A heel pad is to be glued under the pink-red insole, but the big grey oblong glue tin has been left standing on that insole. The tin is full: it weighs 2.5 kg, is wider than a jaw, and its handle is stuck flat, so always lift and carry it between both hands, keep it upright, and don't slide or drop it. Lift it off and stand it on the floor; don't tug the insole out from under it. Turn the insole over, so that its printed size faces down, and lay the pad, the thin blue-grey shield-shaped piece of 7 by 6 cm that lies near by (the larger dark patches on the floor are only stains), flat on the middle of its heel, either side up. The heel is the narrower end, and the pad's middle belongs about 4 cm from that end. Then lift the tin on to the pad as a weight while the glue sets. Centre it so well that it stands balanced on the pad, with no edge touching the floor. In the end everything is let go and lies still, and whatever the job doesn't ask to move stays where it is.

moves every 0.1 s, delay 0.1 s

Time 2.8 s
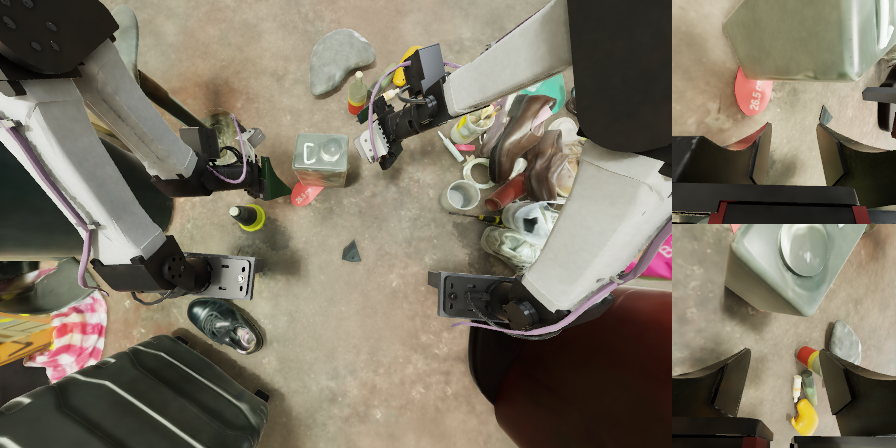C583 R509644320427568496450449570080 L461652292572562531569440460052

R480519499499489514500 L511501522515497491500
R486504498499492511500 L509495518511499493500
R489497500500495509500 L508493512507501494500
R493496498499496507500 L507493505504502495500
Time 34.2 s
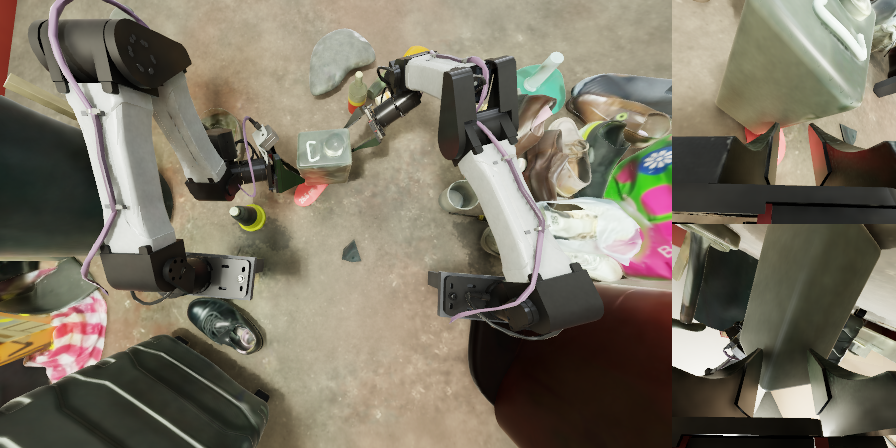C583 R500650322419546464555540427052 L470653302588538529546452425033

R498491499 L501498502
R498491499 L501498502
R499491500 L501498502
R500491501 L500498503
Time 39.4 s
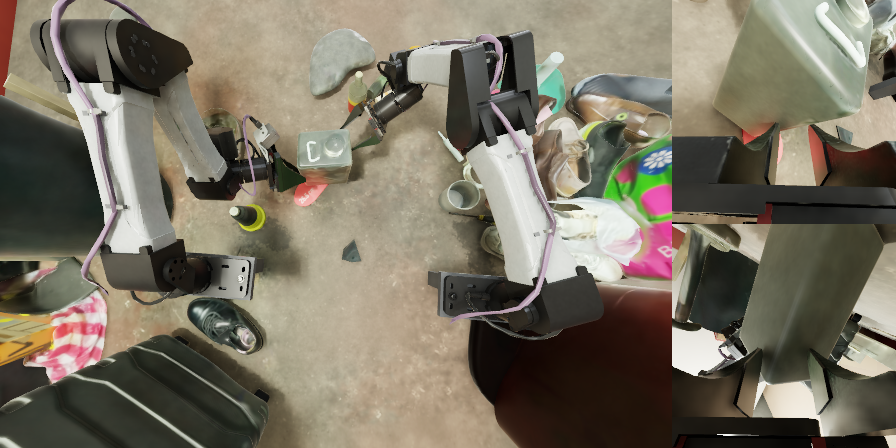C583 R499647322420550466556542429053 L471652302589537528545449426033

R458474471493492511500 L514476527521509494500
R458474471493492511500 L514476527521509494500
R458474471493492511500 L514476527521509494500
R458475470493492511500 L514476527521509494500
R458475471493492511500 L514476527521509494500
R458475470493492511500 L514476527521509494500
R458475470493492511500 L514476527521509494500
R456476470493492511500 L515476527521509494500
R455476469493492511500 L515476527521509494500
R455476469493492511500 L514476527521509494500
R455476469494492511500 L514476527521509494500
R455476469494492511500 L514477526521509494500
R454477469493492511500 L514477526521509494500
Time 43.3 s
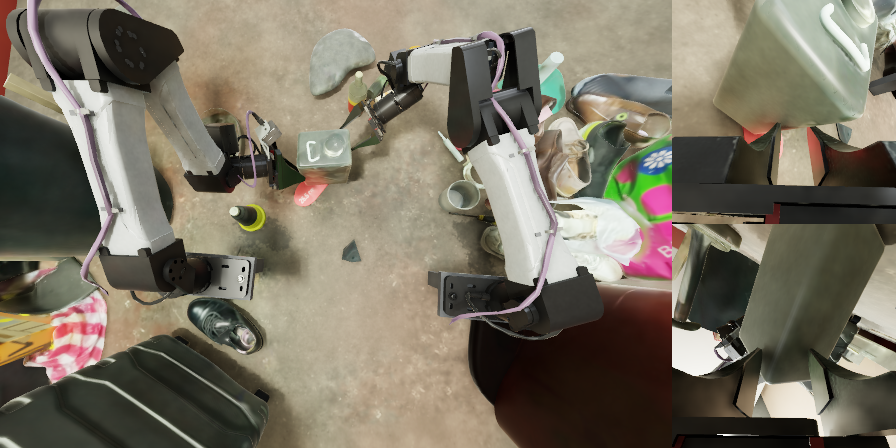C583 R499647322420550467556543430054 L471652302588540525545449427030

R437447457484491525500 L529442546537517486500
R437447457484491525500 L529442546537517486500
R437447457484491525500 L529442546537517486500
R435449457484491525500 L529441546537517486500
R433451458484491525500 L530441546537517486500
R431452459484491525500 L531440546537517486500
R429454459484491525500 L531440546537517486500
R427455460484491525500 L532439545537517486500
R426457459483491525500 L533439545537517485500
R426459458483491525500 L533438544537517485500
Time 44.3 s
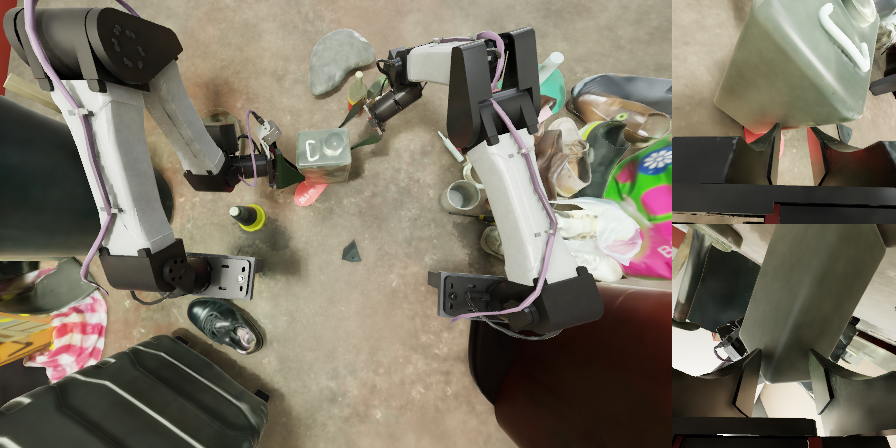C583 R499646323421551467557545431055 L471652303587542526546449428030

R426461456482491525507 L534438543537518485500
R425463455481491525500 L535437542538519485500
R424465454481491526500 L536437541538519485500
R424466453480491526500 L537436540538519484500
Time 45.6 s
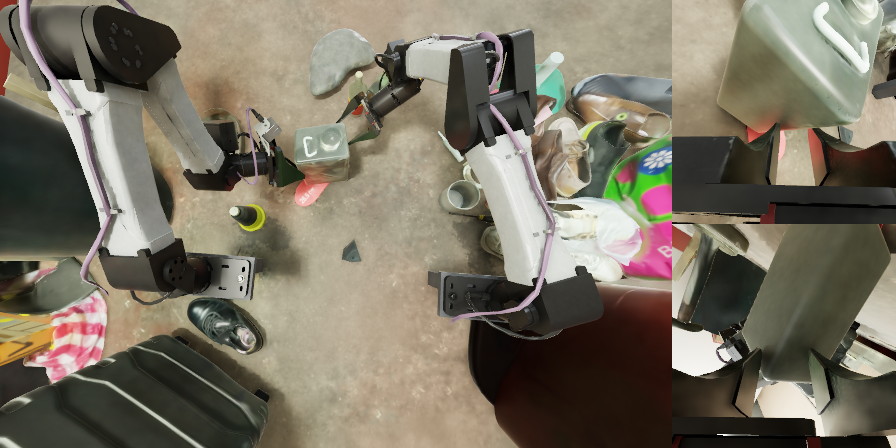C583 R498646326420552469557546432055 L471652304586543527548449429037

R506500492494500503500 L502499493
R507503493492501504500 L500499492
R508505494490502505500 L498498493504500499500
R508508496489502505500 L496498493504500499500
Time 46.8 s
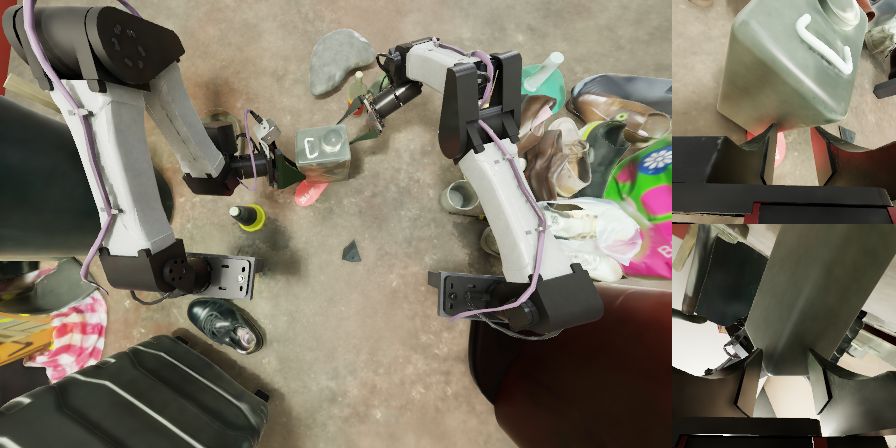C583 R498644325418545465554545429052 L471650303587540528546452426038

R508518494495502500500 L498504497
R506518493495501500500 L499503499
R505516493496500499500 L499502499
R504509495 L499502499
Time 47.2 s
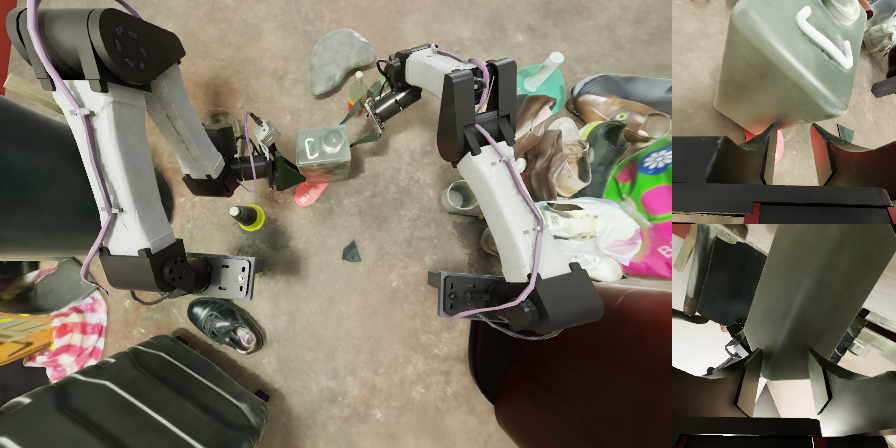C583 R499648324417542465553543426052 L471651302587540528546452426038

R503503497 L499502499
R503502498 L499502499
R503502498 L499502499
R503502498
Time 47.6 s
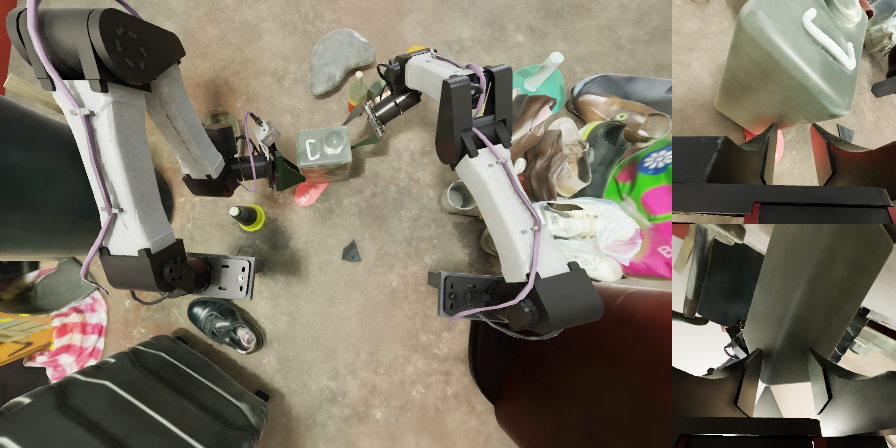C583 R499648324416542464553542426052 L471651302587540528546452426038

R502502498
R502502499
R502502499
R502502499
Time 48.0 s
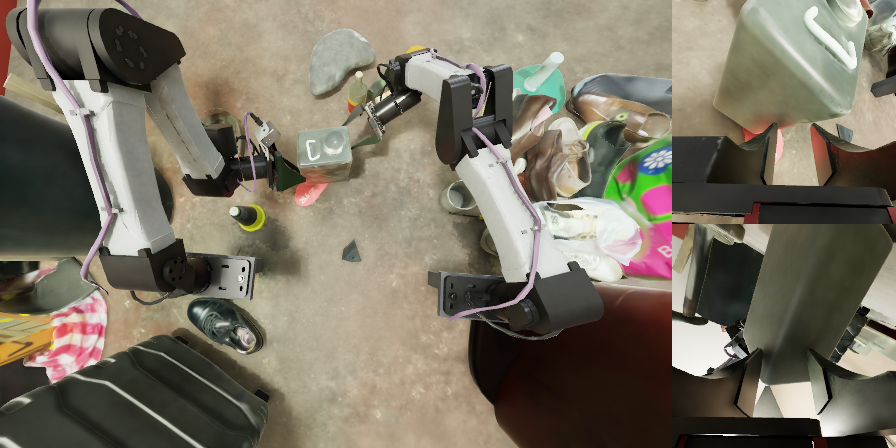C583 R499648324417542464553542426052 L471651302587540528546451426038

R502503499
R501503499
R501503499
R501503499
R501502499
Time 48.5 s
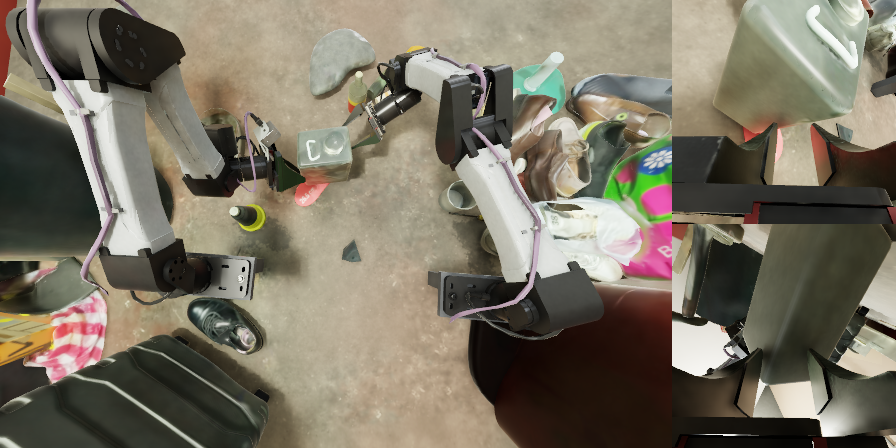C583 R499648324417542464553542426052 L471651302587541528547451426038

R501503499
R501502499
R501502500
R500502500 L501500502
R500502500 L503500503501501500500
R499502500 L503500504
R499502500 L504499505
R499502500 L504499505
R499502500 L504499505
R499502500 L503499505
R498502500 L503499505
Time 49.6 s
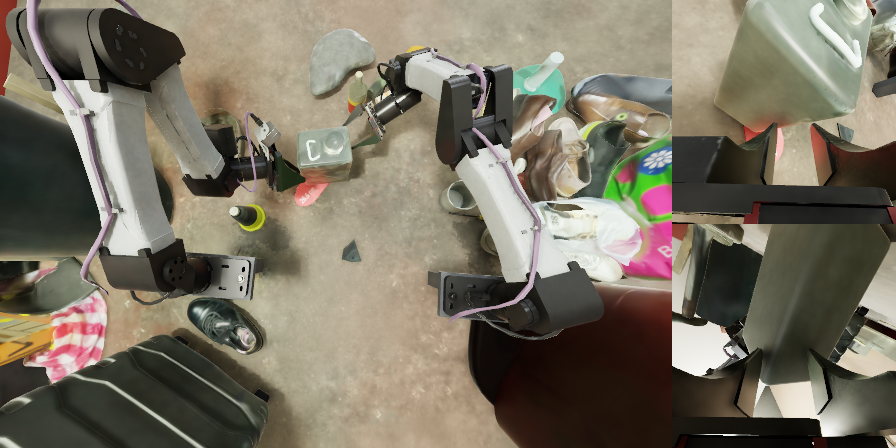C583 R499649324417543464553542427052 L471651302587541528547451427038

L503499505
L504499505
R498499500 L503499504
R499498500 L503499504
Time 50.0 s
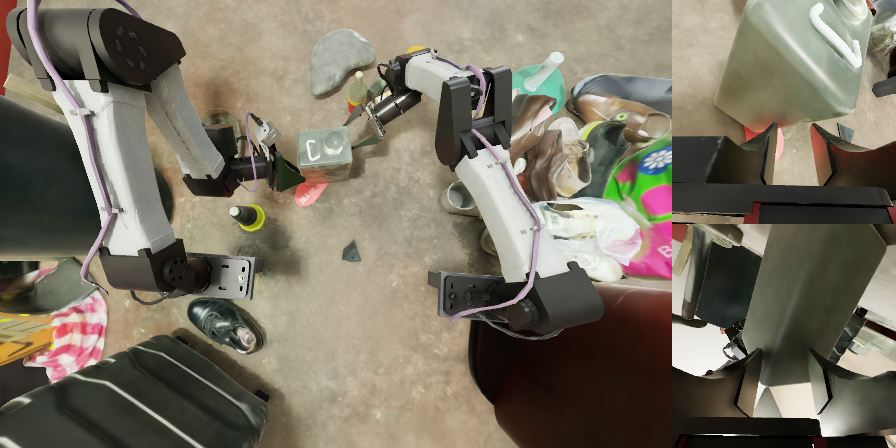C583 R500649324417543464554542427052 L471651302587541528547451426038

L502499503
hold
hold
hold
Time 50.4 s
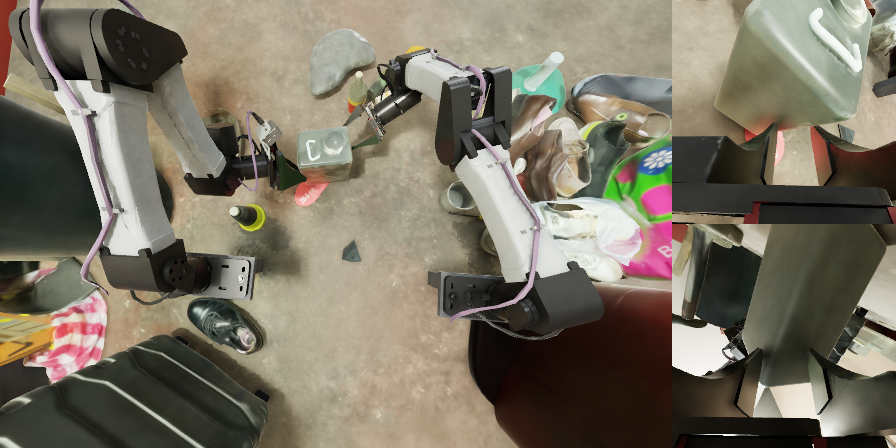C583 R500649324417543464554541427052 L471651302587541528547451426038

hold
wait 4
R493497497 L502497504502500500495
R487496493500499501500 L505496507504501499495
R480490491500497501500 L508491511508501497500
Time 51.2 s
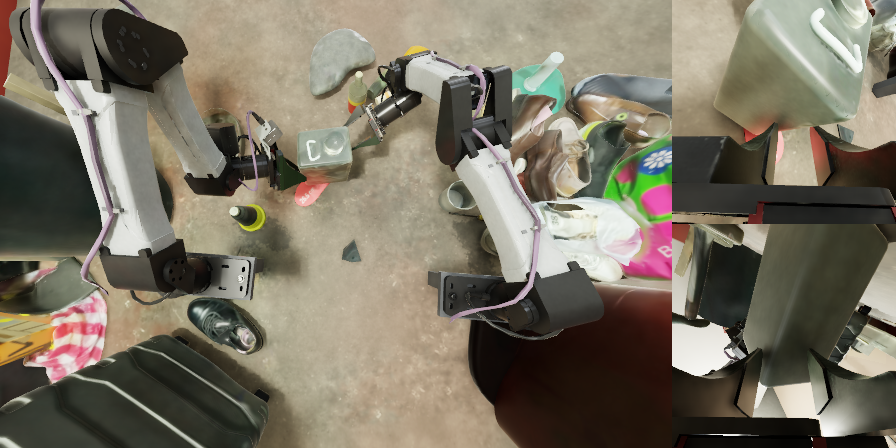C583 R500649323416540464551538423053 L472651302587541527547451427034

R472485490503494502500 L511486516512502495500
R465477486503493505500 L515479521515503493500
R458468482502493507500 L519473525518505491500
R453461480500493511500 L521469525518505490500
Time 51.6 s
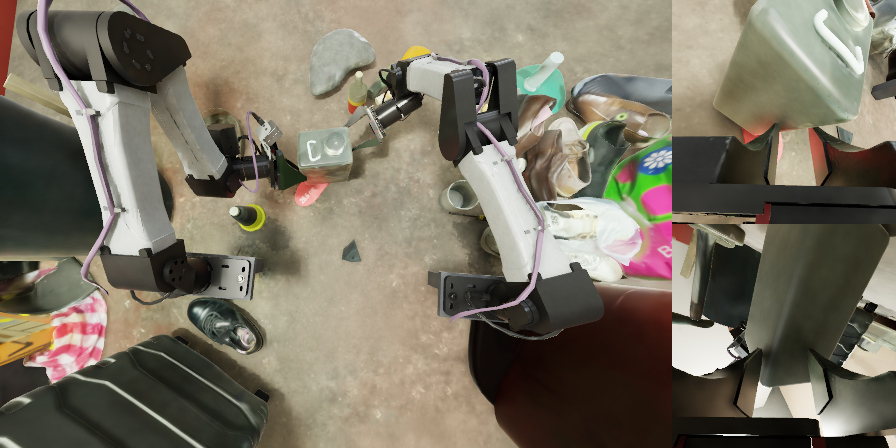C583 R500649323416541465550538422053 L472651302587541529548450428034

R449453478499492515500 L524466525517505489500
R444445476496491519500 L527454532525511488500
R440437473495491523500 L530443539534518487500
R440437473495491523500 L530443539534518487500
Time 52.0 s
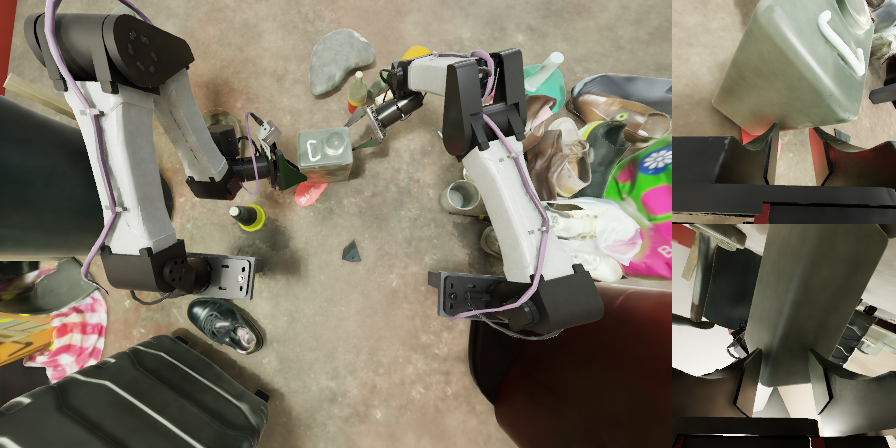C583 R500649323416542466550538422053 L472651302586540530549448430034

R441437473495491523500 L530444538534518487500
R441438474494491522500 L530444539533518487500
R441438474494491522500 L530444539533518487500
R441438474494491522500 L530444539533518487500
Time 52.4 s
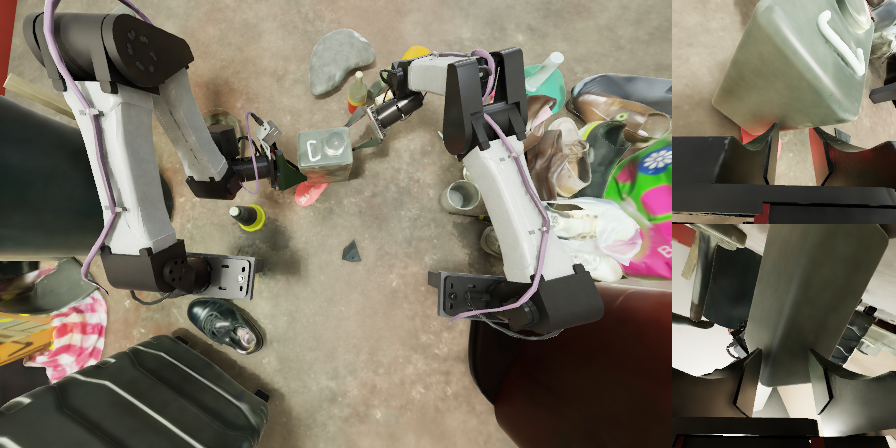C583 R500649323416542467550539423054 L472651302586541530549448430035

R441438474494491522500 L530444539533517487500
R441438474494491522500 L530444539533517487500
R441438474494491522500 L530444539533517487500
R438429472494492526500 L532435544540522485500
R435420470494492530500 L533426549547526483500
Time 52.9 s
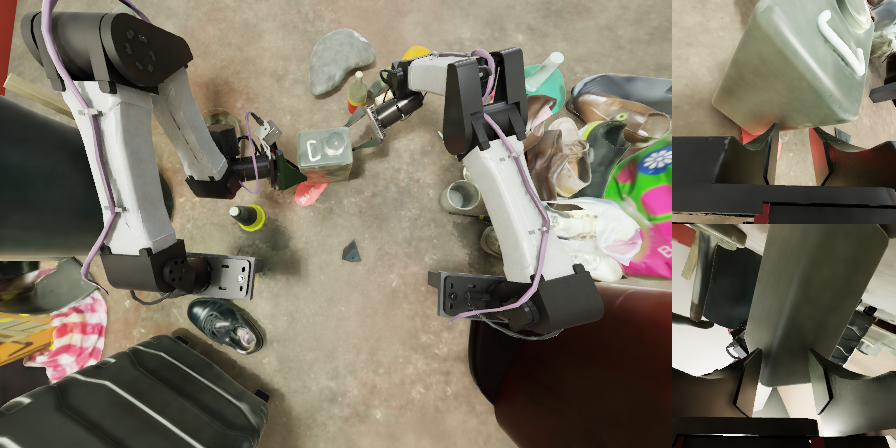C583 R500649323416542467550539423054 L472651302586541529548448429035

R433412470493492533500 L534424547545526482500
R430406472492491535500 L535422545543525480500
R429402473492491536500 L536420543540524479500
R428398473492490536500 L537418541538524478500
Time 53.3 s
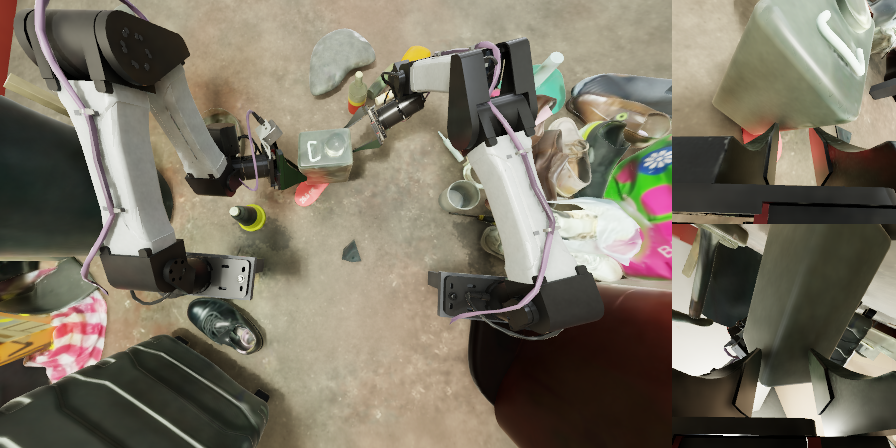C583 R500649322415542468549541423055 L472651302587541528547449428035

R428395474492490536500 L537416540537524478500
R428393474491489536500 L537414539536524478500
R427388474491489535500 L538410538535524477500
R427384474490489535500 L538408536535525477500
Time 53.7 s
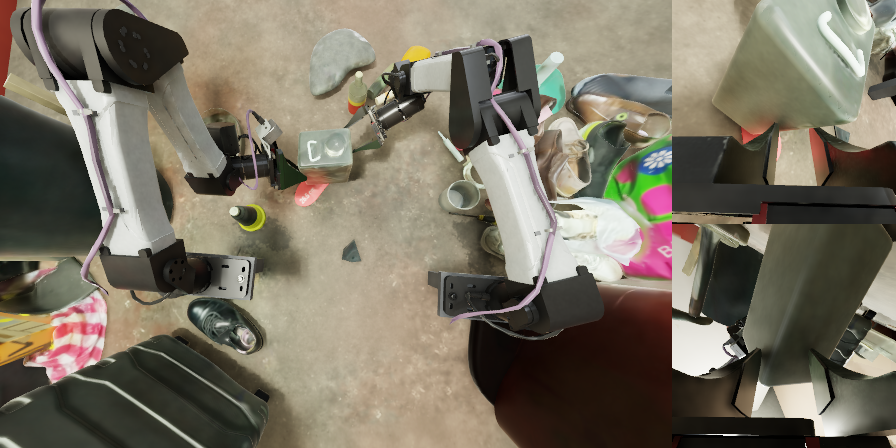C583 R500648322415542469549543424056 L472651302587541527547447429035

R428381475490490535506 L538405537537525477500
R428377475489490534500 L538402537538525477500
R429374475490490534500 L538400537540526476500
R429373475489490535500 L538399536540526476500
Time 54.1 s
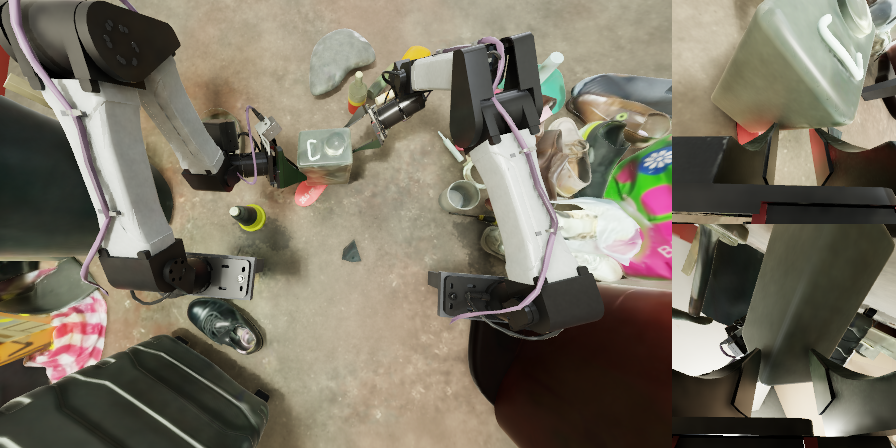C583 R500646322415542468549541423056 L472648302587542525547444432035

R430375473489491535500 L538401534540526476500
R430377472488491535500 L538402533540526476500
R431381472489491535500 L540406533542527476500
R432385473490491536500 L541410534543527476500
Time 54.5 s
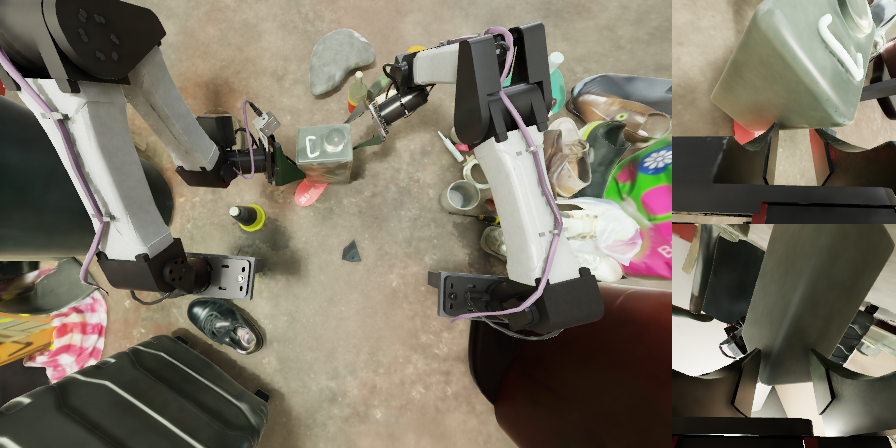C583 R500643322415543468549541423056 L472645302587542524547443432035

R432387473491491536500 L541412534543527476500
R432387473490491536500 L540412535543527476500
R431387474490491536500 L540412535543526475500
R431387474490492536500 L539412536543526475500
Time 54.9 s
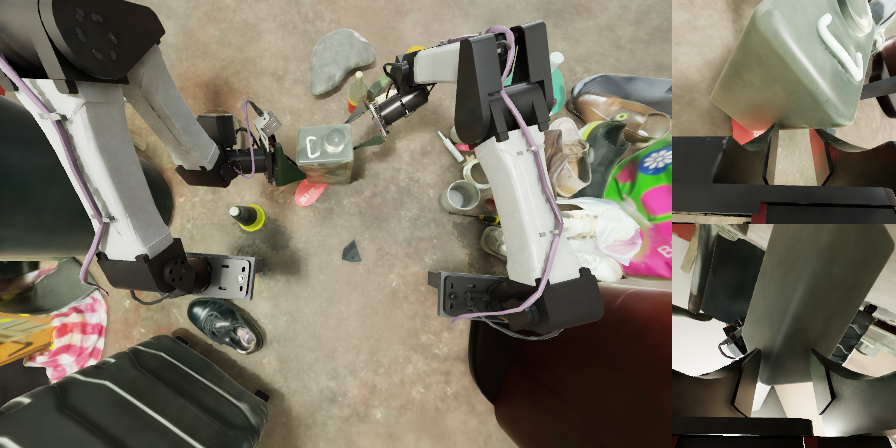C583 R501643321416543468550541424056 L473645302587543523546443432036

R430387475490492536500 L538411537543525475500
R430387475490492536500 L538411538543525475500
R430387476490492536500 L538411538543525475500
R429387476490492536500 L538411538543525475500
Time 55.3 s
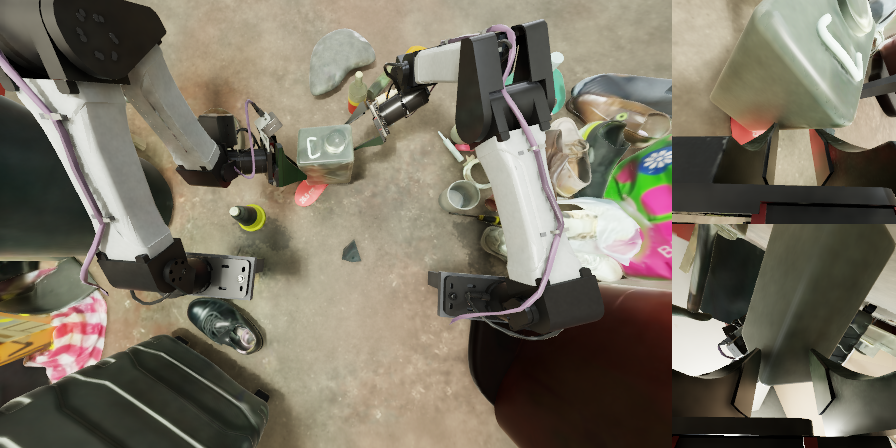C583 R501643321416543467550541424056 L473645301587543523546443432036

R433389476491493536500 L541411538544526475500
R436390476491493537500 L544412538544528474500
R441392476492494537500 L549412539545530474500
R445393478493495537500 L553411540545531473500
R451395479493496537500 L558411541545533472500
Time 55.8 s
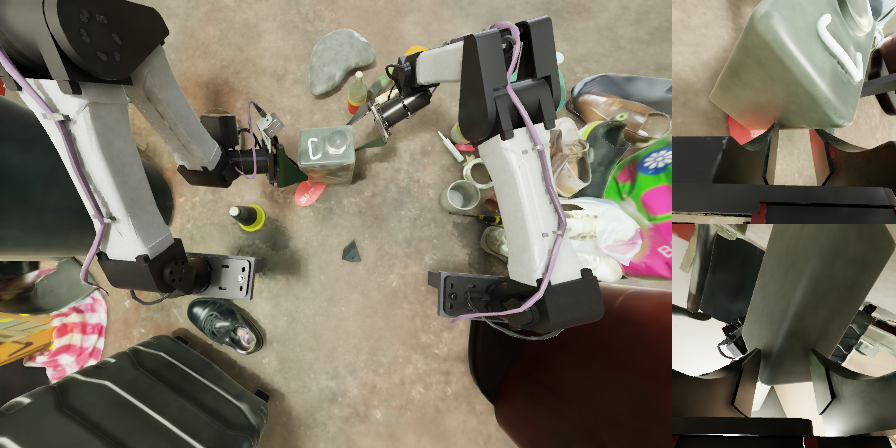C583 R503643319415543468549540423056 L475646300588543520544442431036

R453395483495497538500 L560410544546534471500
R453395487496498538500 L561409547546533470500
R454394488496499538500 L561407546545532469500
R454395489495499537500 L561406545543532468500
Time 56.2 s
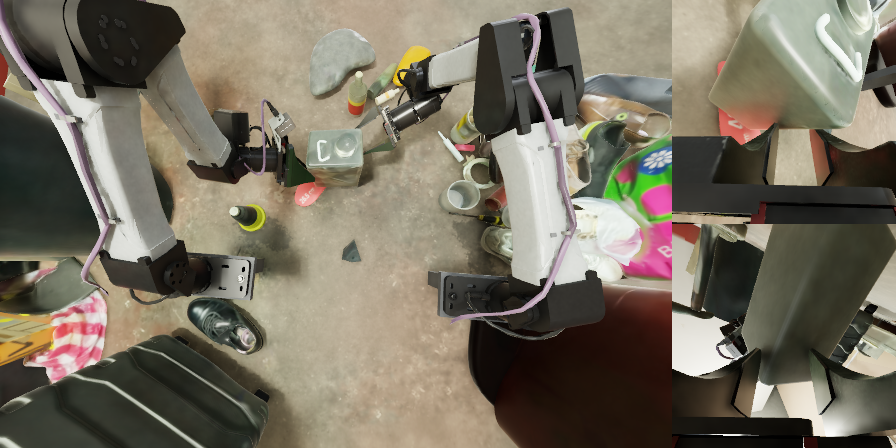C583 R509643318414543472546541421056 L480646300589543514539443428036

R454395491495499537500 L562405544542531468500
R455396492495500537500 L563404542540531467500
R456397492495500537500 L564403541539531467500
R457397494495500537500 L566403539538531466500
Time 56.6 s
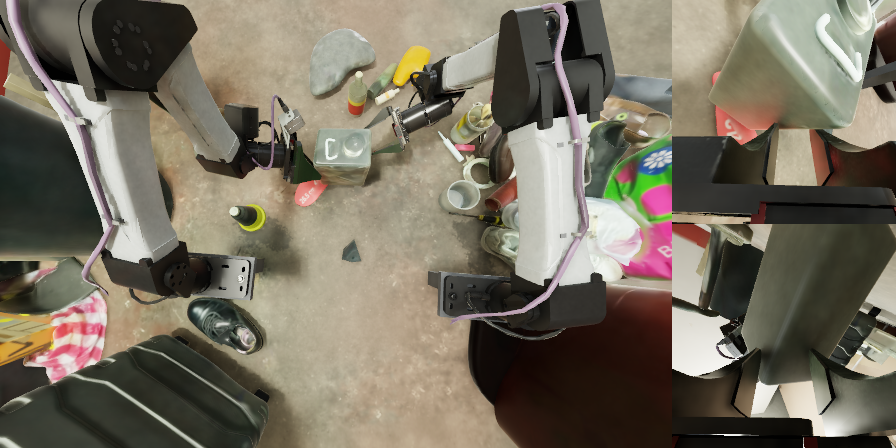C583 R514643318412543478541541419056 L484646302590542509534443425036

R458398496495500537500 L567403539537531466500
R458399497495500538500 L568402537536531466500
R459400497495500538500 L569402534535531466500
R459400497496500538500 L570402531534531465500
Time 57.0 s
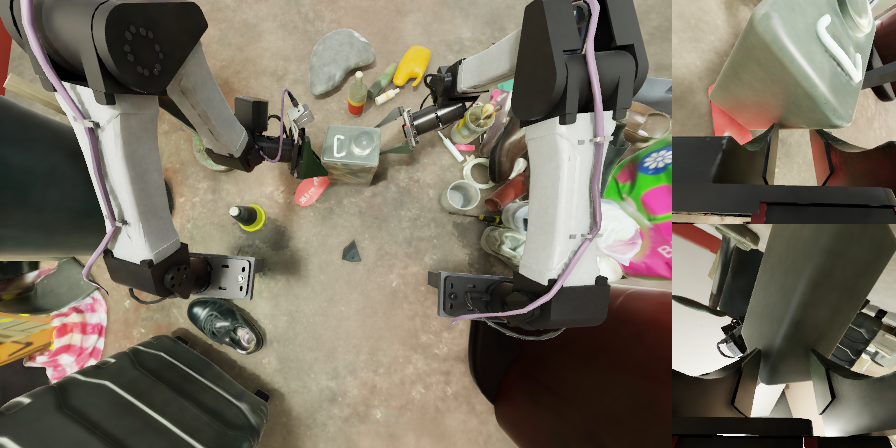C583 R520642318411543483536541416056 L489645304591542506531442424036

R460401497496500538500 L571402529534532465500
R462402497497501538500 L573402527534533465500
R462403498498501538500 L573402526535534464500
R463404498499502538500 L574402523535535464500
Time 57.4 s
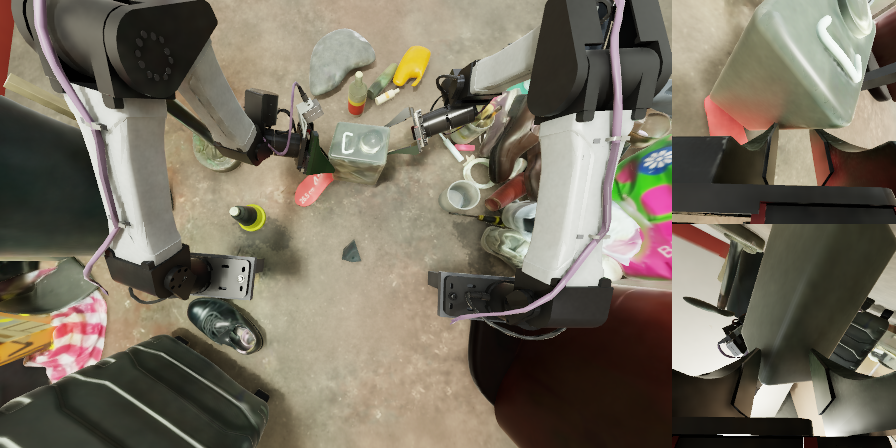C583 R525642318411543487532540414056 L493645306591541502529441424036

R463405499500501538500 L575402521534536463500
R463405500501501538500 L575402519534537463500
R464406501501501538500 L576402517533537462500
R465406500502501538500 L578402513533538461500
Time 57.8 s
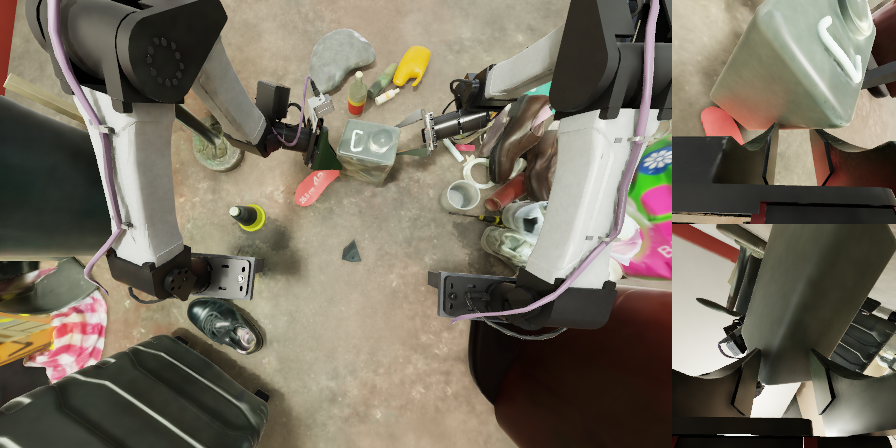C583 R531641318410543494525540412056 L498644308591541496524442422036

R465408500502501538500 L579402511532538461500
R466408501502501538500 L579401508531539460500
R466408501503501538500 L580400506530539459500
R467408503503502538500 L581399504529539459500
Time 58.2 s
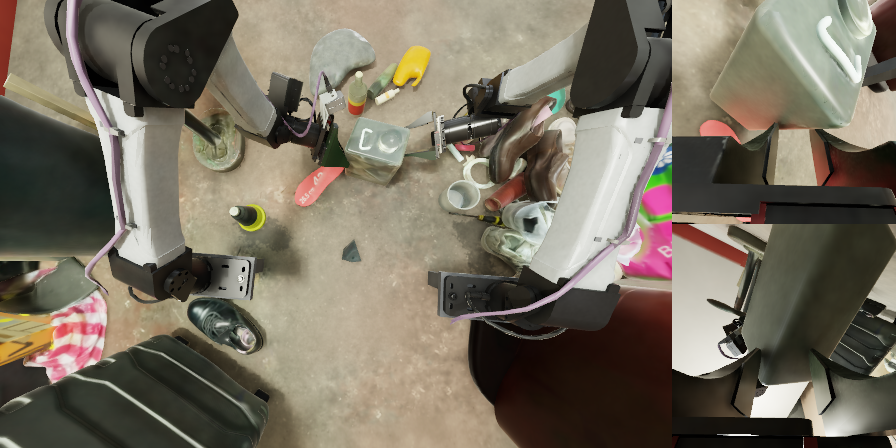C583 R536641317410543500519540411056 L503644309590542491519442421036

R468408503504502537500 L582398502528540458500
R467408504504501538500 L582397500527540457500
R467409506505501538500 L582397498526539457500
R464410505505500538500 L580397495526538457500
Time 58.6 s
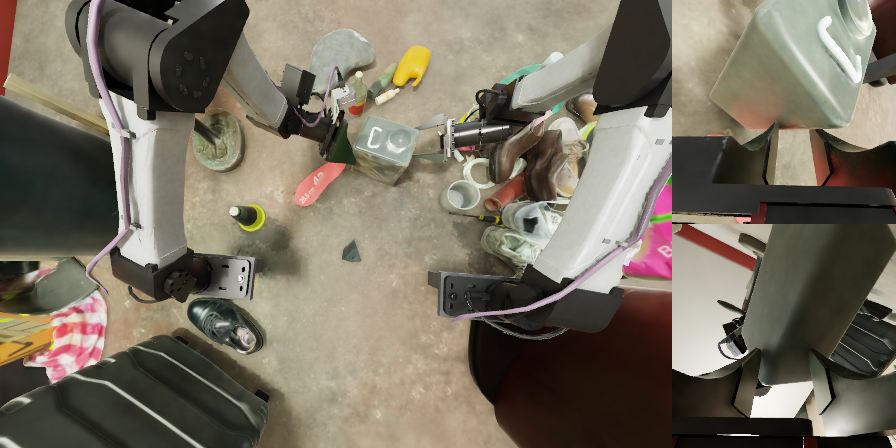C583 R542641317410543507513542410056 L508644311590542485513443419036

R463410505505499538500 L579396492525538457500
R460410505504498538500 L576396491523537457500
R458410506504497538500 L575395491524536456500
R456410505504496538500 L574396490523535456500
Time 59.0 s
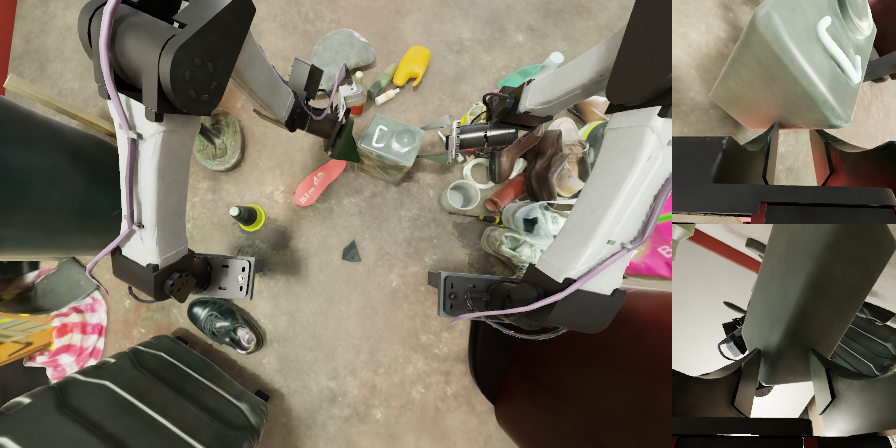C583 R544641316411544510510543410056 L510644312589542483511444418036

R455410505504495538500 L573395490523535456500
R455410506504495538500 L573395490523535456500
R455409506504496538500 L573395490523535455500
R455409506504496538500 L573395490523534455500
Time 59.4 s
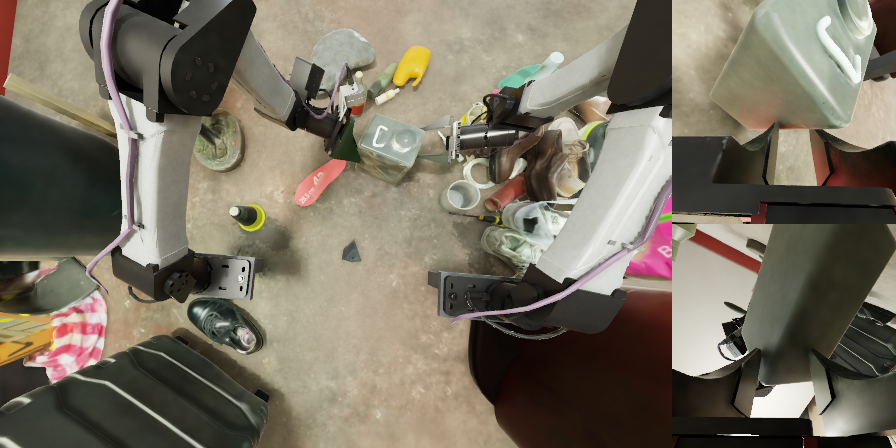C583 R544641316411544510510543410056 L510644312589543482510444418036

R455410505504495538500 L573395490523534455500
R455409506504495538500 L573395490523534455500
R455409507504495538500 L573395490523534455500
R455409507504495538500 L573395490523534455500
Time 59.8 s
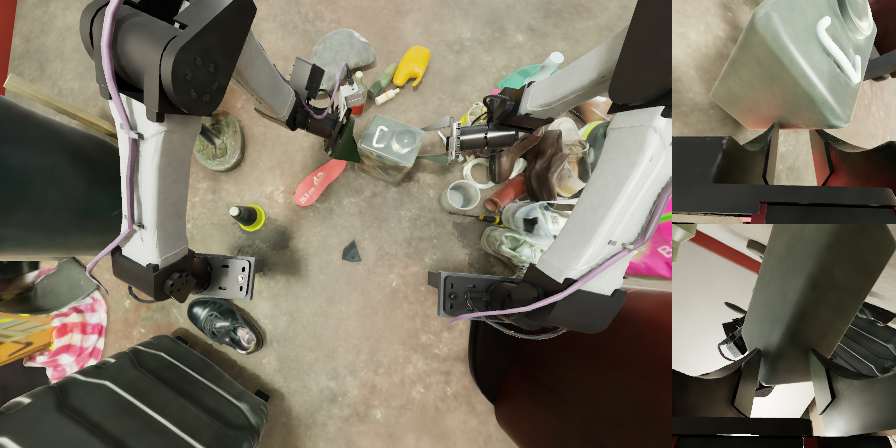C583 R544641316411544511510542410056 L510644312589543482510444418036

R456414504505495538500 L573397491523535455500
R457418502506496538500 L573400491523535456500
R457425500506497538500 L573404491523535456500
R458431498507497538500 L573408491522535456500
R458434499508496538500 L574410491522535456500
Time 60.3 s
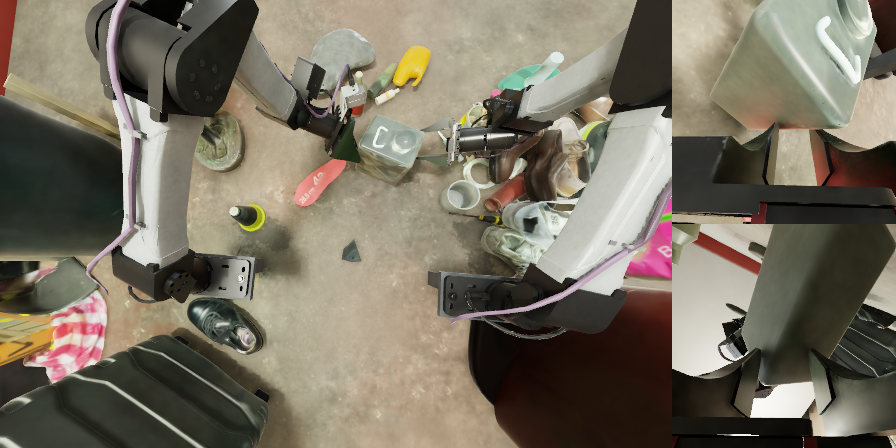C583 R544643315411544514507543410056 L510646312588543481509445417036

R459436498509495538500 L575411492522534456500
R459436500507494539500 L576410492521534456500
R458437499505492540500 L577411489519534457500
R458436499503490540500 L578411487517534458500
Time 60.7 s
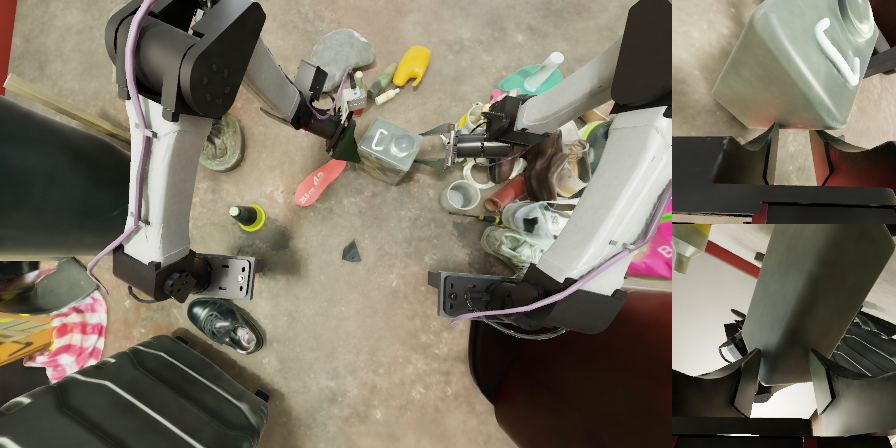C583 R544646315412544519503545411056 L510650314587546481510447416035

R500500500500500500500 L500500500500500500500
R500500500500500500500 L500500500500500500500
R498497499 L501499497
R495494500503498502500 L501498497
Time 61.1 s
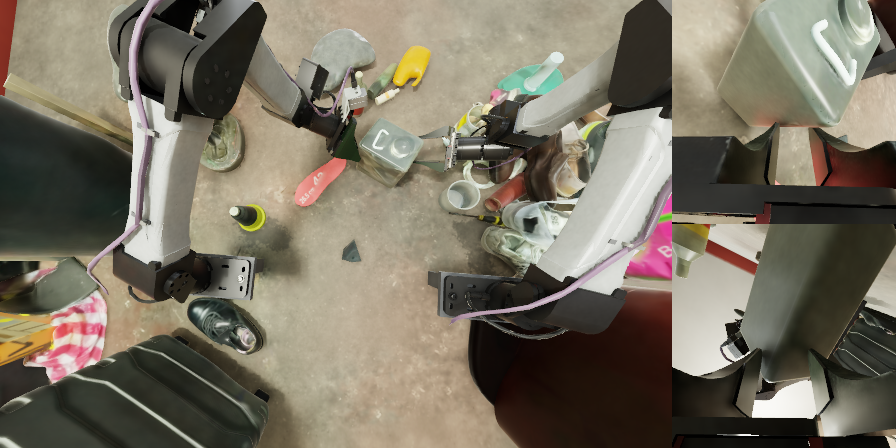C583 R546648315413545519501541409054 L511650314587546481509447415034

R491491501503497504500 L500498497
R491491501503497503500 L499498498
R491491501504497503500 L500498498
R495489500503497504534 L496498498500501499540
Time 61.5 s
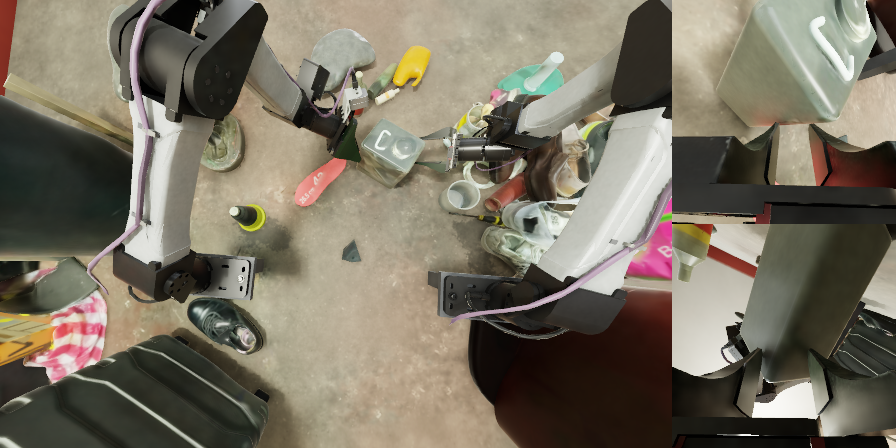C583 R546648314413545519501541409053 L511650314587546481509448415034

R500487500503497504534 L493498497500501499540
R512476500502501506522 L487500496499499501537
R524466504502505508500 L483501495498499504514
R533447513504512513500 L477503497497497508508
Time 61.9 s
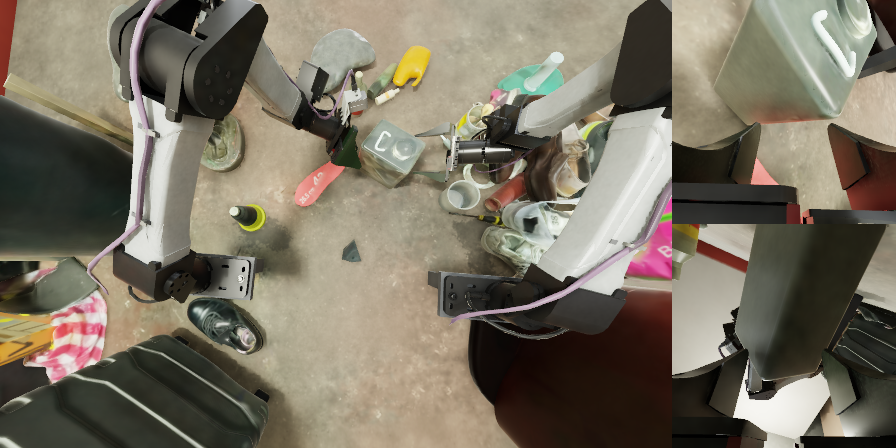C583 R546646311412544516502537407087 L510651313586546480509447416082

R537430521506517517500 L474504501497495513500
R522417533514513519500 L472507500496492519500
R508413541520508519500 L472509500495491524500
R485420548529497514500 L474509502495490527500
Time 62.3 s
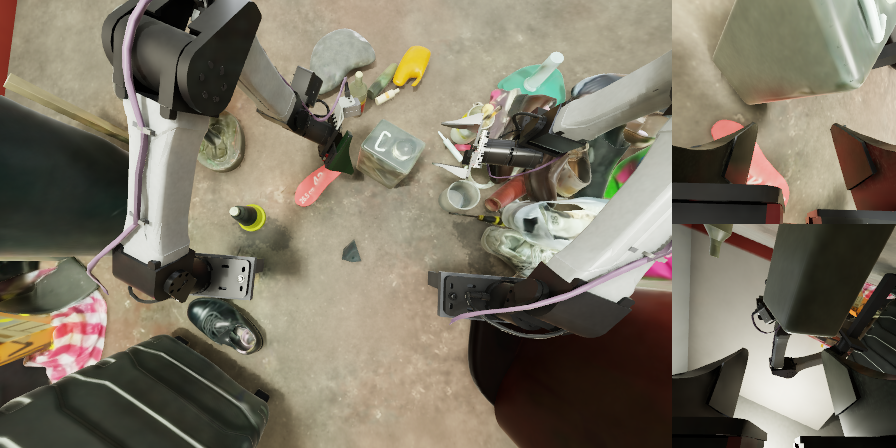C583 R556630316410530531480537409087 L502655311580558483522445419086

R466427550536489510500 L474510502495490529500
R449436550543483505500 L474511500496490531500
R441440550549480502500 L474510500497490532500
R439442551554481500500 L475508501499491533500
